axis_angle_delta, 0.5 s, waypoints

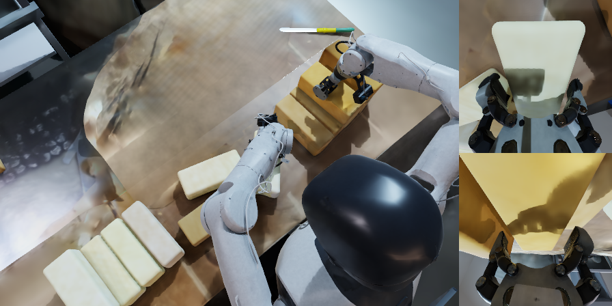R 438 -461 164, 18 2 -98, -10 99 0, 119. L 403 -148 57, 14 -11 -98, -70 -71 -2, 120. Camera 158 218 1257, 26 -21 -94, -62 -78 0

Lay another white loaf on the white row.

right position: -0.2 -0.1 6.6; rotation: -0.38 -0.88 -0.30 0.2; gripper: 12.0
left position: -0.2 0.0 0.5; rotation: -0.57 0.69 0.44 1.4; gripper: 6.9
